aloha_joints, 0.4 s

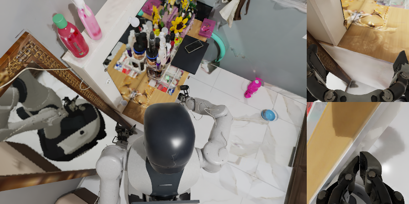R joints -16 -60 -42 -58 38 -4 -9, 519 -199 58, 58 36 -73, 17 -93 -33, 0. L joints 139 -82 -90 -114 87 -6 19, 253 239 224, 96 -15 -25, -15 -99 0, 121. Camera 29 34 1449, 30 0 -95, -3 -100 -1
[2.419, -1.440, -1.577, -1.996, 1.524, -0.098, 0.339, 1.00, -0.279, -1.040, -0.732, -1.016, 0.658, -0.072, -0.159, 0.00]

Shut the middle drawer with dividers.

[2.419, -1.440, -1.577, -1.996, 1.524, -0.098, 0.339, 1.00, -0.131, -0.819, -0.786, -1.317, 0.587, -0.037, -0.188, 0.34]
